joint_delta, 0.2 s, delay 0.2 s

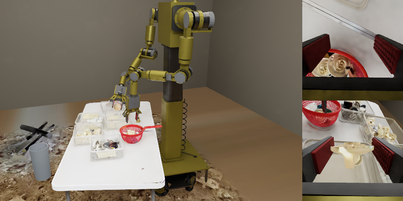R joints -84 93 -132 45 -76 25 -133, 443 12 150, 30 81 -50, 95 -21 23, 58. L joints -90 -95 131 -85 -4 78 36, 364 183 106, 4 -21 -98, -97 -24 1, 66. Torso joints 402. Base. Camera 668 1882 884, -24 -91 -34, -97 25 0

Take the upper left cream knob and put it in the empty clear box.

R500500500500500500500495 L520499587483699592638501 B500500500
